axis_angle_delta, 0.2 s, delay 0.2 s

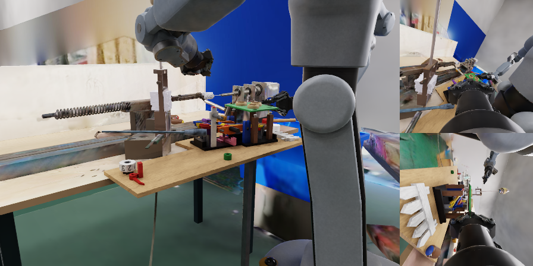R 246 -163 131, 77 64 0, 0 0 100, 5. L 316 101 252, 7 -93 -36, -89 -22 40, 0. Camera -71 926 307, 44 -86 -25, -89 -45 0

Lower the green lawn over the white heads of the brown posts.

right position: -0.1 0.1 -0.4; rotation: -0.04 -0.99 0.11 0.2; gripper: 0.0
left position: 0.0 -0.2 0.3; rotation: 0.52 -0.59 -0.62 1.7
